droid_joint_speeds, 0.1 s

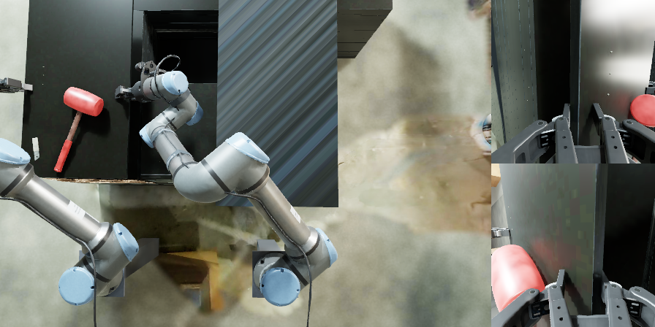R joints -50 -150 -77 -7 126 51, 636 252 130, 0 76 -65, -1 -65 -76, 42. L joints -44 -152 -51 -104 58 54, 667 607 126, 4 -74 -67, 2 -67 74, 32. Camera 277 -201 1653, 7 0 -100, 0 -100 0

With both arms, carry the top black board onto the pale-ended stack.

[0.02, -0.23, 0.13, -0.05, -0.08, -0.09, 0.97, 0.03, -0.36, 0.13, 0.10, -0.07, 0.09, 0.99]
